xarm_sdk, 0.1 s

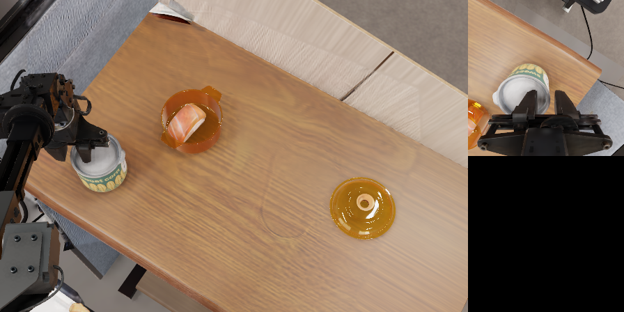R 228 193 64, 0 0 -100, -54 84 1, 21. Camera 65 -177 845, 33 23 -92, 58 -81 0
arm.set_servo_cartesian([228.3, 193.5, 64.0, 179.6, 0.0, -147.6])
arm.set_gripper_position(351)

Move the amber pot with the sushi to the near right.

arm.set_servo_cartesian([230.9, 194.9, 77.8, 179.6, 0.9, -147.6])
arm.set_gripper_position(364)
